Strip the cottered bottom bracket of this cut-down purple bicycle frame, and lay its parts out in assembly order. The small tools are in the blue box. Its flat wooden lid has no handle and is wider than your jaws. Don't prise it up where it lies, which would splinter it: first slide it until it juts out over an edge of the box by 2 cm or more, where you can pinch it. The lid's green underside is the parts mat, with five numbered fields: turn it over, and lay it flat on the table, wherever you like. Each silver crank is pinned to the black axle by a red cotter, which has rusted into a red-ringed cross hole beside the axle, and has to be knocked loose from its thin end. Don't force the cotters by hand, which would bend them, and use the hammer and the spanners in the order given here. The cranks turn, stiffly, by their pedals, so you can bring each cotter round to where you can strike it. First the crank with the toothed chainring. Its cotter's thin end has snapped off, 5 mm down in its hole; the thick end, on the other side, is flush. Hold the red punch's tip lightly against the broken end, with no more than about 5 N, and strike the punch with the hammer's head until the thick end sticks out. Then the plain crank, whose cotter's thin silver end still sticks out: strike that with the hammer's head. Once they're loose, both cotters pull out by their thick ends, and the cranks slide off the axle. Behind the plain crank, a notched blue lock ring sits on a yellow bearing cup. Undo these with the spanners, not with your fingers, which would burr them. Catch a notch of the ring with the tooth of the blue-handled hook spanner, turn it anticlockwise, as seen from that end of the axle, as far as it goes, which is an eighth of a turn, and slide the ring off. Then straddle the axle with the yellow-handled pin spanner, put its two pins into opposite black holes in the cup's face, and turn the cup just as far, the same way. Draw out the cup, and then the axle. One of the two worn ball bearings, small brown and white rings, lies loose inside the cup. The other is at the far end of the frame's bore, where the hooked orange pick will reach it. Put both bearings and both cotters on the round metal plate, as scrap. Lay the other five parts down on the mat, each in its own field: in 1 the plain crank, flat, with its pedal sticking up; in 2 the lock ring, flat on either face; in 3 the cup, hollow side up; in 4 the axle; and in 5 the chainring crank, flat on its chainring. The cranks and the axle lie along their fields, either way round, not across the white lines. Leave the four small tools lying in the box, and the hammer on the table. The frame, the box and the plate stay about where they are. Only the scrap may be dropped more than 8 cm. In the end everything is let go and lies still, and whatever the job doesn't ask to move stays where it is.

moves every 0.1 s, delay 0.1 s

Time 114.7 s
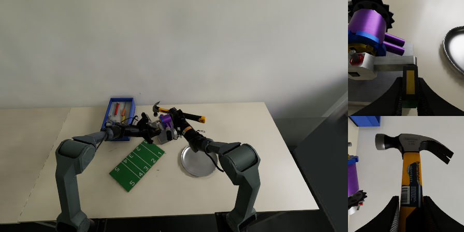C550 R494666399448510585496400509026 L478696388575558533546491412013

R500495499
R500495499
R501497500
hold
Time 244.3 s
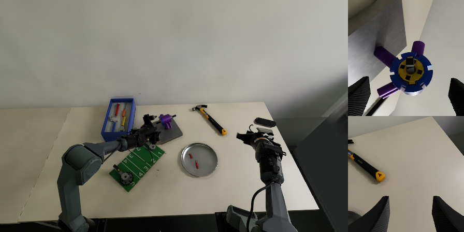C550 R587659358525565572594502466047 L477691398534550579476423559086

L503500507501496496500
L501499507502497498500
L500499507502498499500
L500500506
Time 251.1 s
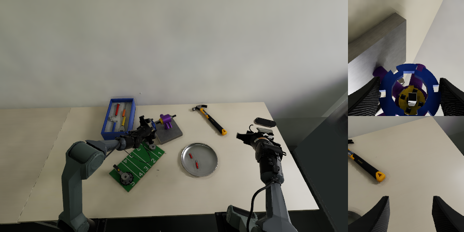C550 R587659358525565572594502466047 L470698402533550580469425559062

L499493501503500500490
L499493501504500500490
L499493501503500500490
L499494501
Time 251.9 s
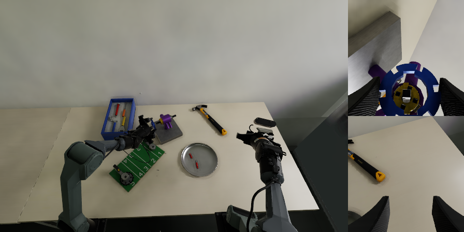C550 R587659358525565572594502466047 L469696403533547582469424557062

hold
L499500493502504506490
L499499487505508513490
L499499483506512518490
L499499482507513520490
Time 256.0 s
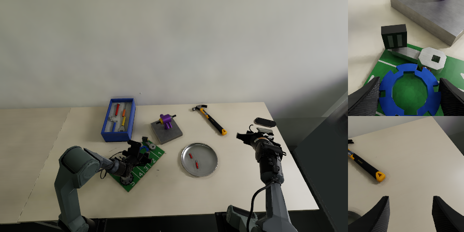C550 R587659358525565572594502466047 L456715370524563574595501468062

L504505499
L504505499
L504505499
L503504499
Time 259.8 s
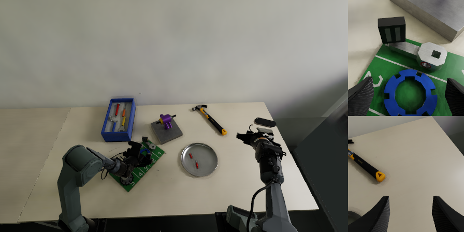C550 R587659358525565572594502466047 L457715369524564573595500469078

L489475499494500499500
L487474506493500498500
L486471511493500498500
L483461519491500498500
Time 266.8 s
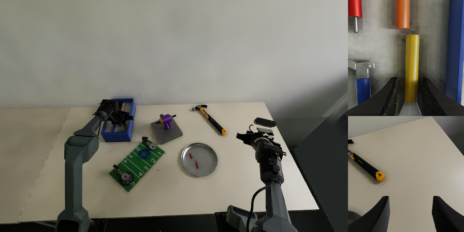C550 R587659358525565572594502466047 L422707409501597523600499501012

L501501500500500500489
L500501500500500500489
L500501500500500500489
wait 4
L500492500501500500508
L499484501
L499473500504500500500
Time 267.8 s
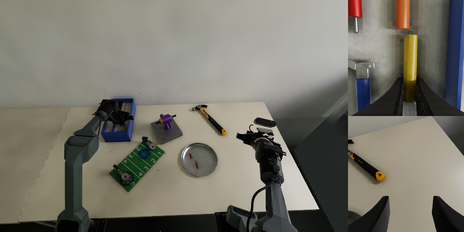C550 R587659358525565572594502466047 L422707409501597523600499501012

L500462500507500499500
L500454500509500499500
L500451500510500499500
L496465495507492497500
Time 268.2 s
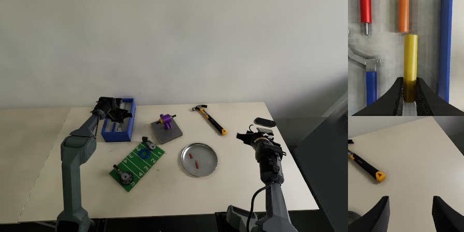C550 R587659358525565572594502466047 L422699409502596527600498501012

L492479489503485495500
L490488486500479493500
L490491485499477493500
L489489485500476492500
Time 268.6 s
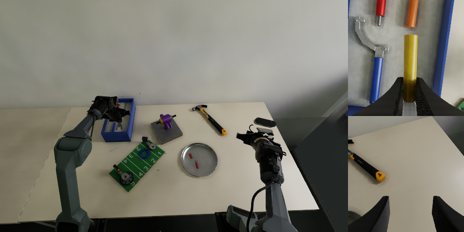C550 R587659358525565572594502466047 L420694405502596528598492519012

L489488485500476492500
L489487485501476492500
L490488485500476492500
L490488485500476492500
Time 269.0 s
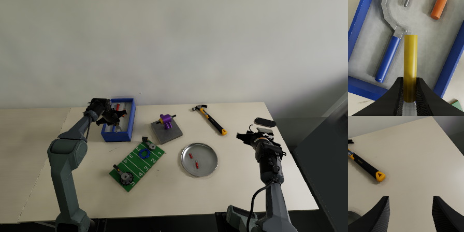C550 R587659358525565572594502466047 L418693399502596526588486545012

L490488485500476492500
L490488485500476492500
L490488485500476492500
L490489485500476492500
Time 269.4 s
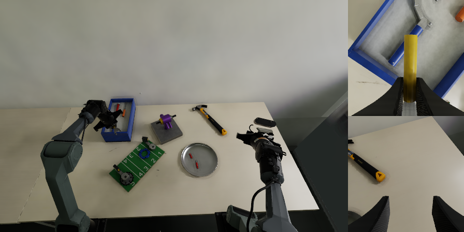C550 R587659358525565572594502466047 L415692393502597524572482567012

L490490485499476492500
L490491485499477492500
L489491484499477492500
L489492483499477492500
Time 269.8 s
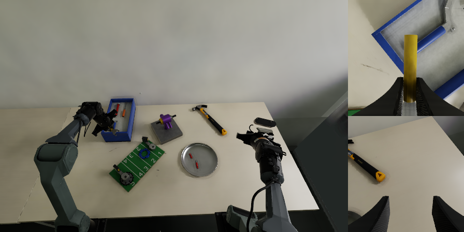C550 R587659358525565572594502466047 L412691388504597522551479584012

L490493484499476493500
L490494484499476493500
L490495484500476493500
L490496484500476492500
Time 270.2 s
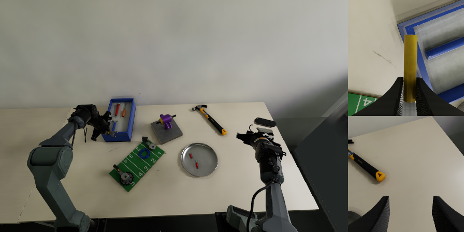C550 R587659358525565572594502466047 L410691382505598520525479594012

L490498485500476492500
L490499485499476492500
L490500485499476493500
L490502485499477493500
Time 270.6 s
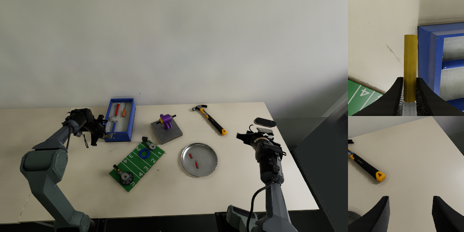C550 R587659358525565572594502466047 L407693378507598520501480598012

L489503485500477493500
L489505485500477493500
L489506485499476493500
L490507485499476492500
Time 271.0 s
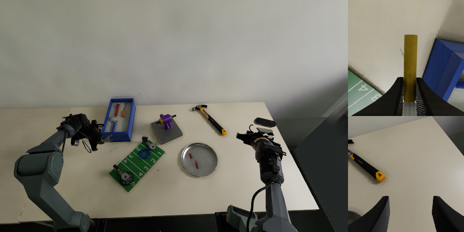C550 R587659358525565572594502466047 L404696371510598519471484594012

L490508485499476492500
L490509485499476493500
L489510485499476493500
L489512485499477493500
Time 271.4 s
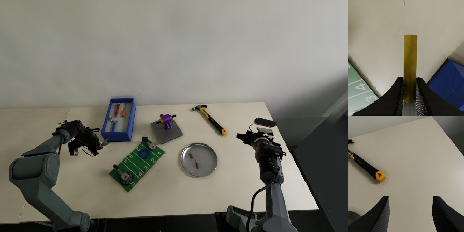C550 R587659358525565572594502466047 L401701366513597519446491583012

L489513485500477493500
L490516485499477493500
L490518485499476493500
L493523491500483496500
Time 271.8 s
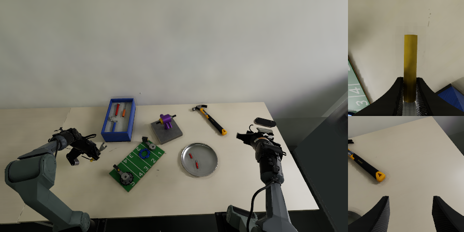C550 R587659358525565572594502466047 L398708360515597520426498567012

L496525496500491498500
L498520499500497499500
L499517499
L500515500
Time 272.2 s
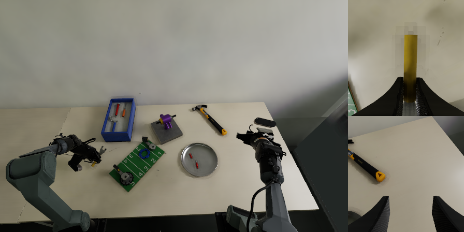C550 R587659358525565572594502466047 L397714360515596522420499560012

L502514501
L504513502
L504509501
L503510501
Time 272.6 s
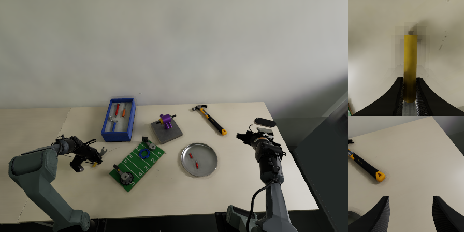C550 R587659358525565572594502466047 L397717361515596523419499559013

L504511501
L504512501
L504512501
L504512500
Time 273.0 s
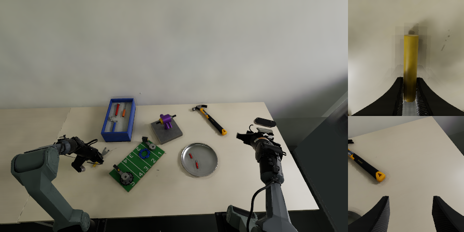C550 R587659358525565572594502466047 L398719362515596523419499559013

L504512500
L503510499
L503507499
L502505498
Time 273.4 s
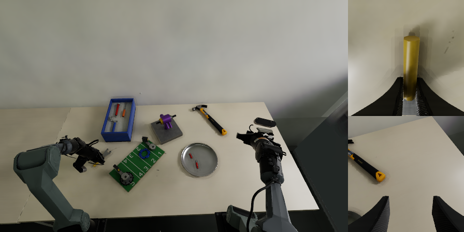C550 R587659358525565572594502466047 L398722362515596523419499559013

L502504498
L502504498
L502503498
L502503498
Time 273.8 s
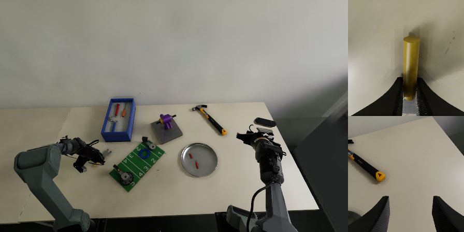C550 R587659358525565572594502466047 L398722362515596523420499559013

L502503498
L502502498
L501501498
L501501498
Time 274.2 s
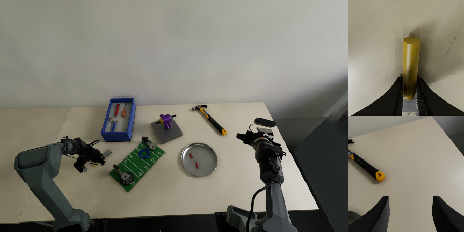C550 R587659358525565572594502466047 L398723362515596522420499560013

L501501498
L501501499500500500516
L501501499500500500516
L502501498499501500509
L503501496
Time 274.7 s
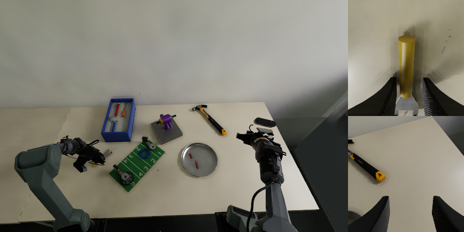C550 R587659358525565572594502466047 L397722363514596524420497560027

L503501496
L503501496
L503501496
L503501496
L503501496
L503501496
L503501496
L503501496
L502501496
L502501496
L500497494503500496500
L498492493508500493500
L495491492512500490500
L492491495515499489500
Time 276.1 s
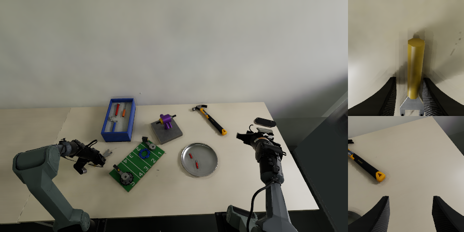C550 R587659358525565572594502466047 L399722360522594528421500561028

L490492499517498489500
L490493499518498489500
L491493502514498493500
L491495503513498494500
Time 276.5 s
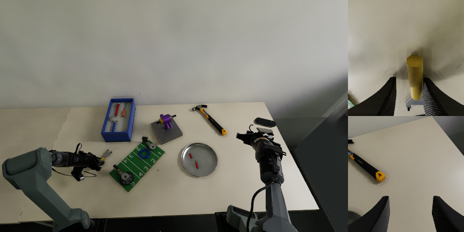C550 R587659358525565572594502466047 L398722358533585542420500560028

L490497503513498493500
L491499502512498493500
L491502502510498495500
L491502502505498498500
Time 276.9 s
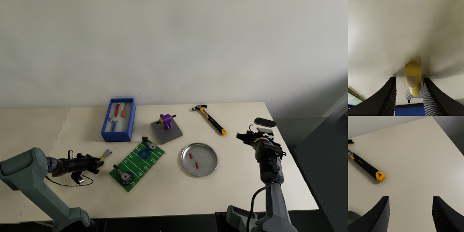C550 R587659358525565572594502466047 L398721358540576552421500561028

L491502502502498500500
L491502501500497501500
L491502501500497501500
L492502501500497501500
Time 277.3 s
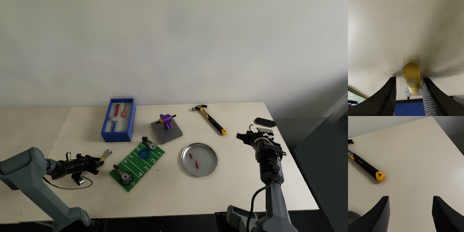C550 R587659358525565572594502466047 L398721358541574554421500561028

L492502501500497502500
L491502500499497502500
L491502500499497502500
L494501500500498501482
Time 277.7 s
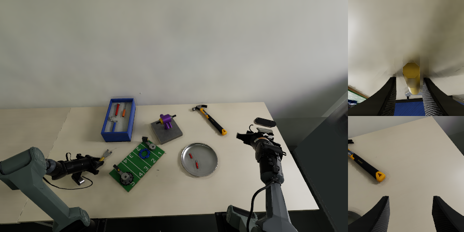C550 R587659358525565572594502466047 L398721358541573554420500561028

L498500500500500501482
L501500500500501501491
L502499500
hold
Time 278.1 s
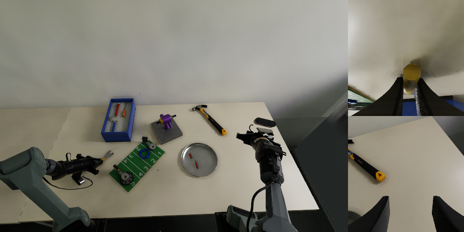C550 R587659358525565572594502466047 L398721358541573554420500560012

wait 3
L500491500
L500483500500501501500
L500476500
L500470502
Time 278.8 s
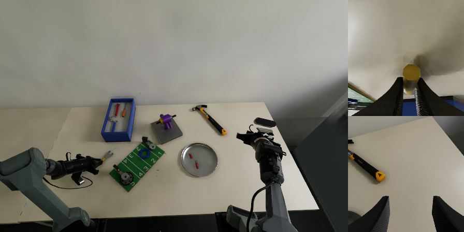C550 R587659358525565572594502466047 L398719357541574552420502561012

L497474505505505508500
L494479507507509514500
L492482508508512520500
L491483509509514522500
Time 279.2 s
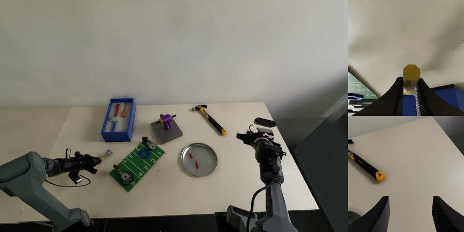C550 R587659358525565572594502466047 L398715357537577551425493566012

L492482509509515522500
L493481509508515522500
L494481509508515522500
L494480510508515522500
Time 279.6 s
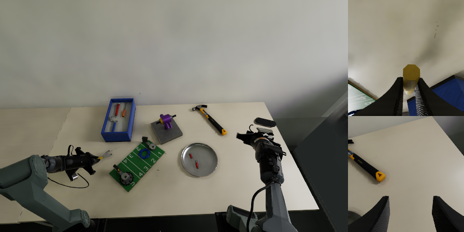C550 R587659358525565572594502466047 L397713357530582550438477575012

L495480510508516522500
L495480510508516522500
L495479511508516522500
L495479511508515523500
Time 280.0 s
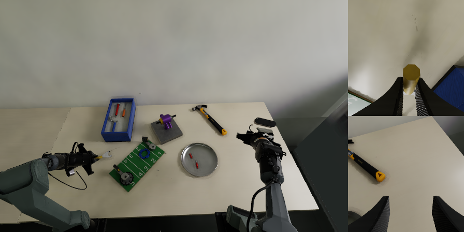C550 R587659358525565572594502466047 L397711357521585548459463583012

L495479511508515523500
L495479512508514522500
L495479512509513522500
L495479511509513522500
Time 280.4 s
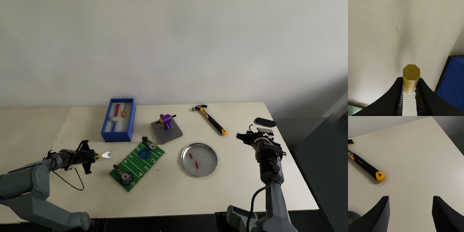C550 R587659358525565572594502466047 L396708359509587549487452587012

L494479511510513522500
L494479511510513521500
L495479511511514521500
L495478512512513521500
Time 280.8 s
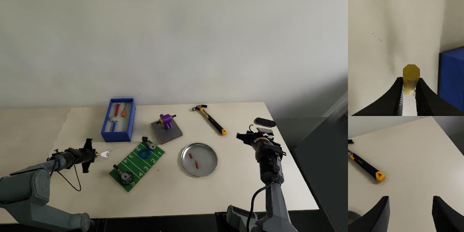C550 R587659358525565572594502466047 L395705360499585553509447585012

L495479512513514521500
L495478512513514521500
L495478512514515520500
L496478513514515519500
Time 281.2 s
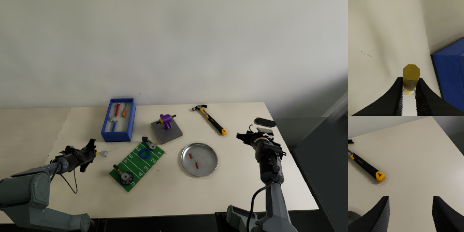C550 R587659358525565572594502466047 L394703361489578561536446576012

L497479512514515518500
L497480512514516519500
L497481511514516518500
L498481511514517518500
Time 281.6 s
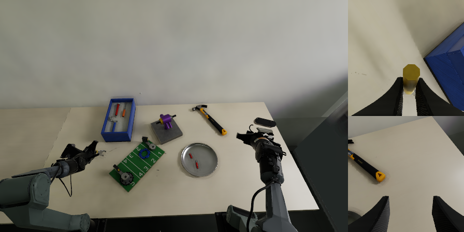C550 R587659358525565572594502466047 L393701363487570570558448562012

L498483511513517518500
L498486510512518518500
L498488510511518518500
L499488510511518518500
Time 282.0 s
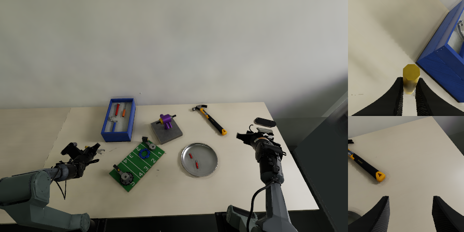C550 R587659358525565572594502466047 L392700365490561579578455544012

L500489511511518518500
L500489511511519518500
L499490512511519517500
L499491513510519517500
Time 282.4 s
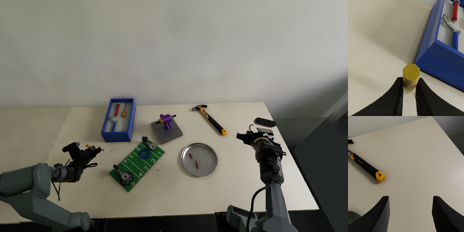C550 R587659358525565572594502466047 L392700366495555584590467527012

L499492513510520516500
L498492515511520516500
L497491516512520516500
L497491515513521516500
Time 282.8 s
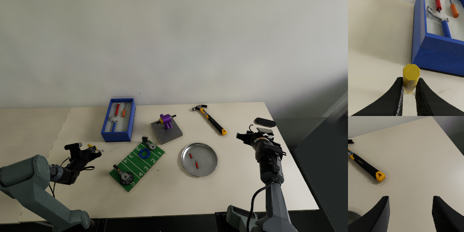C550 R587659358525565572594502466047 L392702368506550586598480505012

L496493513513521515500
L497495511513521515500
L498498509510514510500
L498501508508507506500
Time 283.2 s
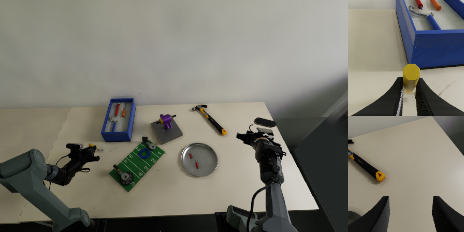C550 R587659358525565572594502466047 L391705370519545587598495481012

L497501507506503503500
L496500507505501502500
L494501501503500502500
L493502496
